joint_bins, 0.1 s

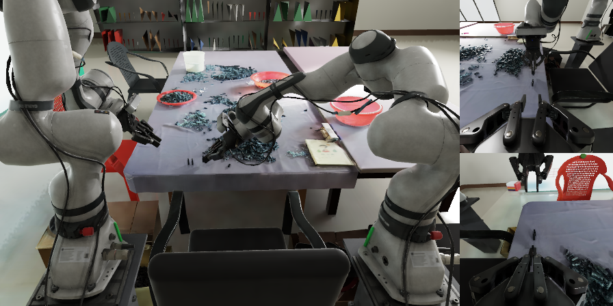R joints -14 69 54 -111 6 176 -87, 477 135 24, -5 77 -64, 100 5 -3, 5. L joints 14 16 -5 -137 -61 122 146, 462 316 109, 4 -77 -64, -100 -5 0, 33. Camera -621 18 680, 87 2 -50, 2 -100 0

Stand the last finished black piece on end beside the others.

129 128 128 128 128 128 128 1 128 128 128 128 128 128 128 93
